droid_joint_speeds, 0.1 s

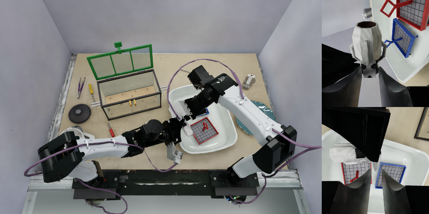R joints 34 87 84 -74 -28 -84, 225 -94 202, -10 50 -86, 87 46 17, 17. L joints -65 81 35 26 3 99, 207 -68 175, 36 -87 -34, 0 36 -93, 28. Camera -150 22 976, 47 0 -88, -1 -100 0

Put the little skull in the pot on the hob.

[0.00, 0.00, -0.02, 0.03, -0.01, -0.02, 0.80, -0.01, 0.00, 0.00, 0.01, -0.01, 0.00, 1.00]
